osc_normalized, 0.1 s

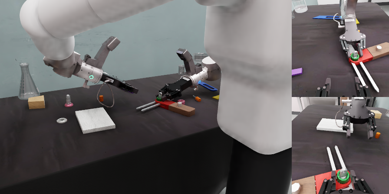R 479 -33 32, -5 94 -34, 100 5 1, 33. L 523 71 68, 0 -88 -47, -100 0 0, 53. Camera -321 454 366, 83 -44 -34, -46 -89 0

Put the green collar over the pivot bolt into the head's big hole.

[-0.007, -0.007, -0.007, -0.011, 0.003, 0.003, -0.18, 0.000, 0.000, 0.000, 0.000, 0.000, 0.000, -0.53]
